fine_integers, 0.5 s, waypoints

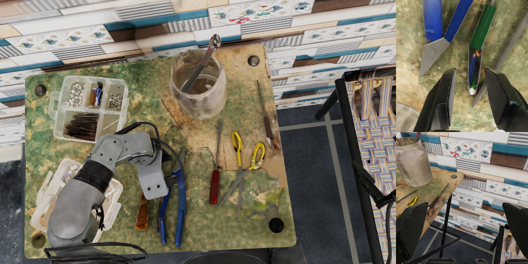R 240 -267 186, 87 41 -28, 42 -91 -5, 82. L 287 163 35, -1 -1 -100, -17 99 -1, 30. Camera 148 -9 848, 24 9 -97, -7 -99 -11
23979,-26745,18630,-22569,-4510,-16788,8179,28706,16306,3523,2599,-31192,152,3008

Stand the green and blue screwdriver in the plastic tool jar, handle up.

23979,-26752,18631,-22572,-4509,-16788,8180,28604,16417,722,2649,-31166,59,3000
